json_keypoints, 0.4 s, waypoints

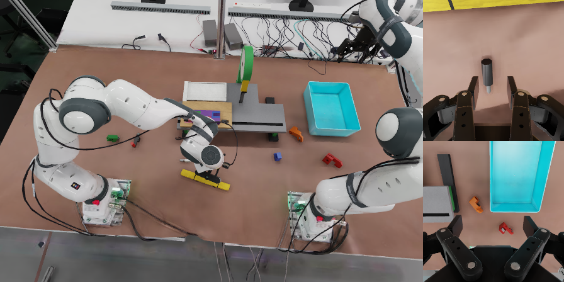R 549 -569 427, -8 -1 -100, 3 -100 0, 87. L 186 -32 64, 26 -7 -96, 32 95 2, 37. Camera -163 -22 1113, 41 2 -91, 7 -100 1
{"right": {"points": [558.8, -568.6, 546.5, 547.6, -515.6, 426.7, 550.4, -623.1, 427.1]}, "left": {"points": [155.3, -24.2, 179.7, 195.4, -5.3, 64.6, 177.1, -59.4, 63.5]}}

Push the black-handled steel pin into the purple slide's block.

{"right": {"points": [558.8, -568.6, 546.5, 547.5, -515.5, 426.7, 550.4, -623.1, 427.1]}, "left": {"points": [156.9, -31.8, 160.5, 195.0, -13.7, 44.7, 178.2, -67.6, 44.5]}}
